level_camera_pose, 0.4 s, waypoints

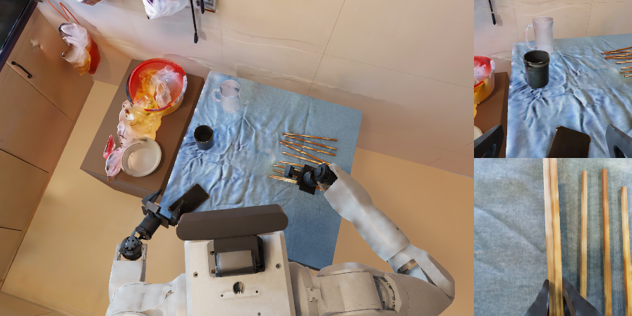R 233 1282 326, -32 94 11, 28 -2 96, 12. L -250 1131 233, 48 27 83, 87 0 -50, 88. Camera 1330, -1 95 32, 100 1 0
R558821332468594511528498596012 L438783308548527583587500450088

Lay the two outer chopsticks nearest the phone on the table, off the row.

R558820331467594509528501596000 L438783308548528583587500450090
